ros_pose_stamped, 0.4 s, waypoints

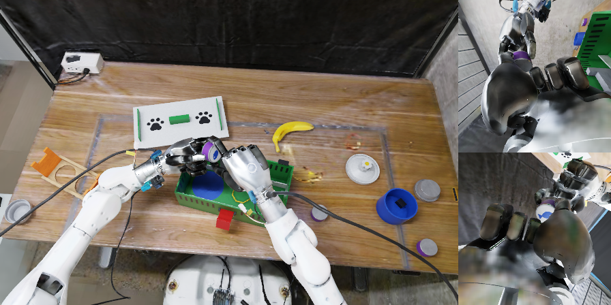R 491 48 296, 63 58 -51, -60 -5 -80, 48, tips -32 -133 241, -30 -193 242, -7 -144 142, 13 -146 137, 32 -150 128. L 487 58 292, -38 -75 55, 64 -64 -42, 47, tips -37 141 234, -38 201 235, -12 153 144, 5 159 133, 24 162 123. Camera 111 -8 1038, 46 2 -89, 5 -100 0
right_pose: {position: {x: 0.4911, y: 0.0476, z: 0.2964}, orientation: {x: -0.718, y: 0.491, z: -0.111, w: 0.481}}
right_gripper: {position: 0.0482}
right_thumb: {thumb_x: -0.0318, thumb_y: -0.1326, thumb_z: 0.2411}
right_index: {index_x: -0.0302, index_y: -0.1934, index_z: 0.2424}
right_middle: {middle_x: -0.0075, middle_y: -0.1442, middle_z: 0.1421}
right_ring: {ring_x: 0.0127, ring_y: -0.1458, ring_z: 0.1372}
right_little: {little_x: 0.0321, little_y: -0.1496, little_z: 0.1279}
left_pose: {position: {x: 0.4873, y: 0.0577, z: 0.2922}, orientation: {x: 0.327, y: 0.346, z: -0.844, w: 0.246}}
left_gripper: {position: 0.0465}
left_thumb: {thumb_x: -0.0368, thumb_y: 0.1412, thumb_z: 0.2335}
left_index: {index_x: -0.0384, index_y: 0.2011, index_z: 0.2350}
left_middle: {middle_x: -0.0123, middle_y: 0.1527, middle_z: 0.1443}
left_ring: {ring_x: 0.0053, ring_y: 0.1586, ring_z: 0.1331}
left_little: {little_x: 0.0240, little_y: 0.1623, little_z: 0.1228}

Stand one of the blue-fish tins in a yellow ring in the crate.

right_gripper: {position: 0.0000}
right_thumb: {thumb_x: -0.0320, thumb_y: -0.1320, thumb_z: 0.2411}
right_index: {index_x: -0.0302, index_y: -0.1932, index_z: 0.2424}
left_pose: {position: {x: 0.4873, y: 0.0577, z: 0.2922}, orientation: {x: 0.326, y: 0.347, z: -0.844, w: 0.248}}
left_gripper: {position: 0.0722}
left_thumb: {thumb_x: -0.0414, thumb_y: 0.1298, thumb_z: 0.2341}
left_index: {index_x: -0.0421, index_y: 0.2117, index_z: 0.2351}
